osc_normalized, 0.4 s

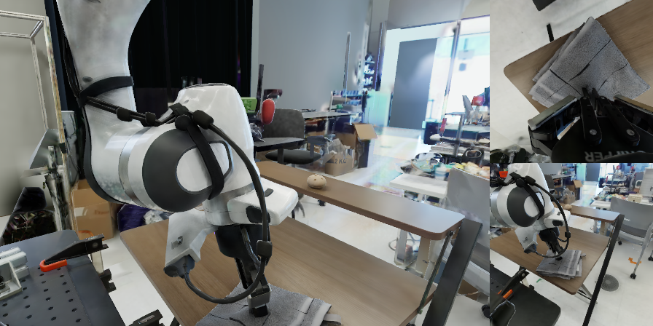R 524 -123 46, 18 -9 -98, 41 91 -1, 9. Camera 269 -426 379, 58 78 -24, 80 -60 0

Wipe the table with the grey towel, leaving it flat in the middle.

[-0.006, 0.480, -0.001, 0.000, 0.000, 0.000, 1.00]
